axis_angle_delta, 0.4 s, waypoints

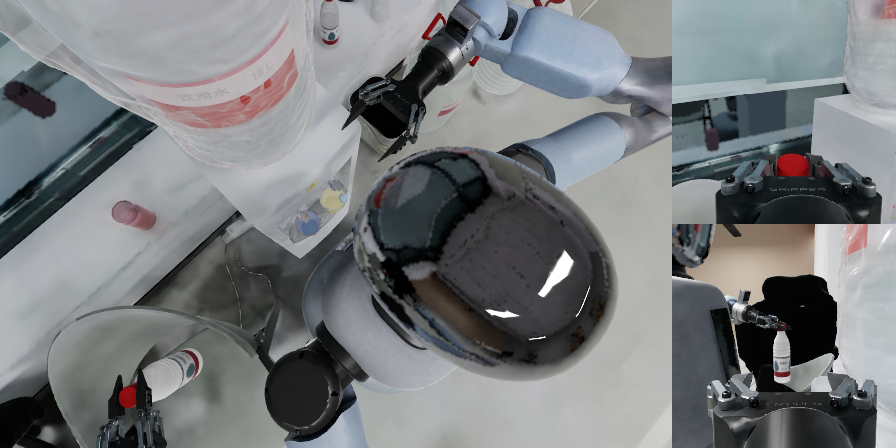R 212 -117 927, -4 100 -9, 100 3 0, 82. L 197 416 901, 85 -45 -26, -47 -88 0, 31. Camera 75 80 1467, 13 -12 -98, -70 -71 0

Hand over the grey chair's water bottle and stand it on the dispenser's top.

right position: 0.0 0.0 0.0; rotation: -0.03 -0.53 0.85 0.1; gripper: 8.4
left position: 2.1 -10.2 7.9; rotation: 0.02 0.02 -1.00 26.3; gripper: 0.0
